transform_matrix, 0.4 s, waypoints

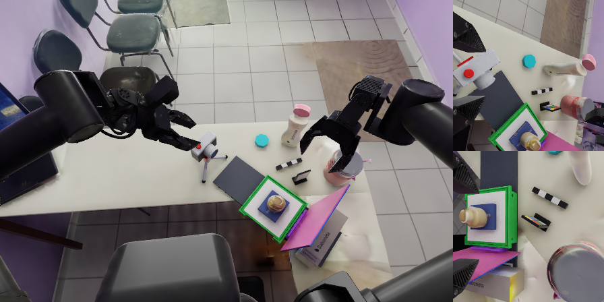R 391 -340 212, -26 23 -94, -66 -75 0, 84. L 475 7 242, 13 -63 -77, -98 -21 0, 60. Camera 81 -72 919, 45 -2 -89, -4 -100 0
right matrix: 0.705 -0.660 -0.259 0.391 -0.620 -0.751 0.226 -0.340 -0.344 0.001 -0.939 0.212; gripper: 0.084
left matrix: 0.161 -0.978 0.131 0.475 -0.750 -0.207 -0.628 0.007 0.641 0.003 -0.767 0.242; gripper: 0.060

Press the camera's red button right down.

right matrix: 0.705 -0.660 -0.260 0.391 -0.620 -0.751 0.227 -0.340 -0.345 0.001 -0.939 0.212
left matrix: 0.161 -0.978 0.130 0.474 -0.750 -0.207 -0.628 0.016 0.641 0.003 -0.767 0.263; gripper: 0.071
